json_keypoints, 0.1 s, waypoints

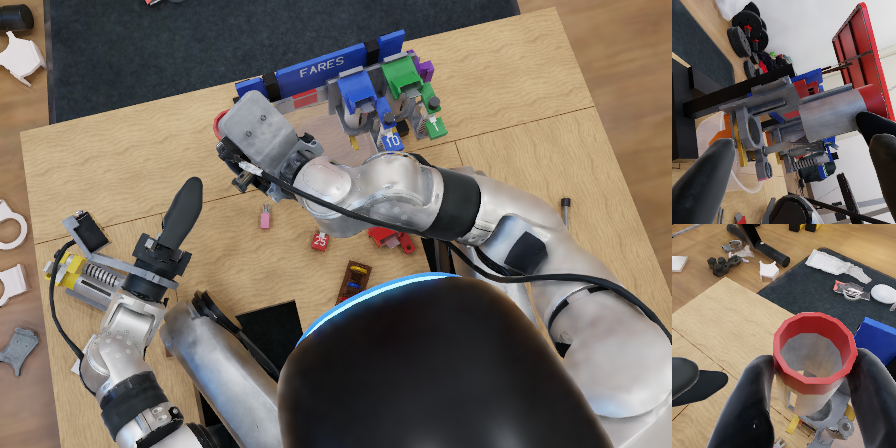R 367 47 401, 78 40 -48, 46 -89 1, 38. L 344 129 347, 70 -71 4, -28 -23 93, 83. Camera 118 34 942, 21 -9 -97, -38 -92 0
{"right": {"points": [272.9, -1.0, 457.8, 353.4, 72.8, 400.3, 380.1, 21.3, 400.9]}, "left": {"points": [259.9, 214.4, 342.0, 329.1, 117.0, 394.9, 358.4, 140.4, 298.5]}}

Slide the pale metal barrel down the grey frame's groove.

{"right": {"points": [275.2, -6.2, 452.8, 365.3, 51.0, 397.0, 374.5, 33.3, 397.3]}, "left": {"points": [262.1, 216.1, 346.2, 330.7, 119.0, 400.9, 361.6, 142.5, 303.7]}}
